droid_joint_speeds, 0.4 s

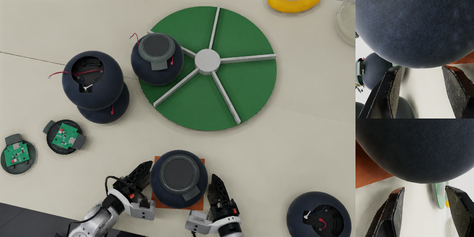R joints 12 -10 5 -21 -70 -19 23, 265 -83 46, 84 43 -33, 37 -1 93, 42. L joints 11 14 -8 -23 70 -15 -22, 266 75 45, 83 -45 -32, -37 -2 -93, 42. Camera 140 -23 842, 32 7 -95, 21 -98 0

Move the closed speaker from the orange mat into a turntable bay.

[0.01, 0.18, 0.21, -0.04, -0.23, 0.16, 0.01, 0.49, -0.02, -0.13, -0.17, -0.06, 0.19, 0.16, -0.07, 0.50]
